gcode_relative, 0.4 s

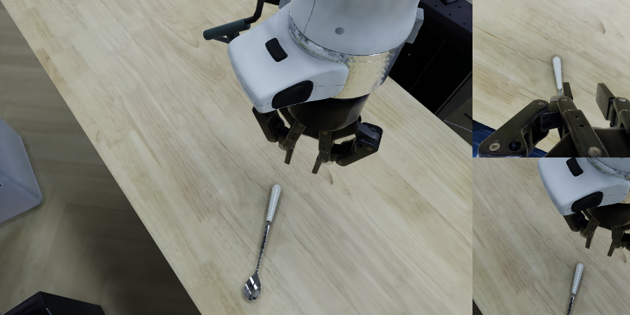R 592 -26 132, 2 3 -100, -43 90 2, 32. Camera 791 70 535, -30 -34 -89, -75 66 0

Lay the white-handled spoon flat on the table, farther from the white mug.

G91 G1 X40.8 Y3.8 Z-76.1 A-1.6 B1.4 C6.8 S32.0
